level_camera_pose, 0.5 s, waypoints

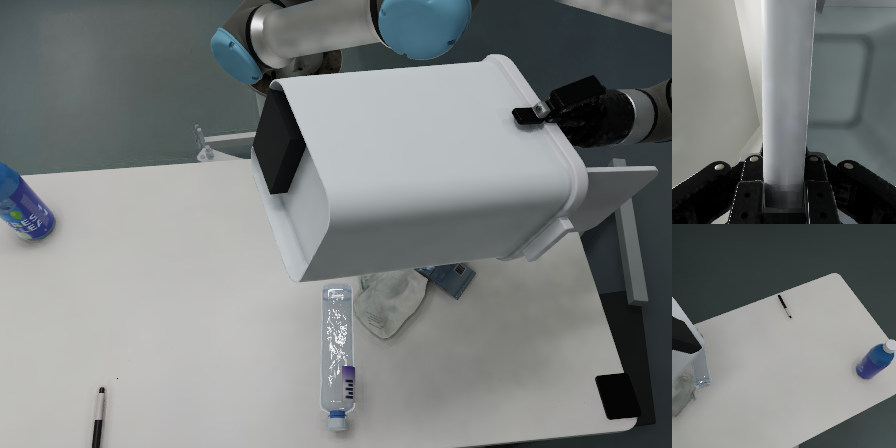R 224 551 427, -88 -34 -32, -32 94 -12, 22. Camera 979, 1 89 46, 100 -1 0
R556638357412466468468594488022

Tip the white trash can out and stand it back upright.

R549632359406507467506600502000
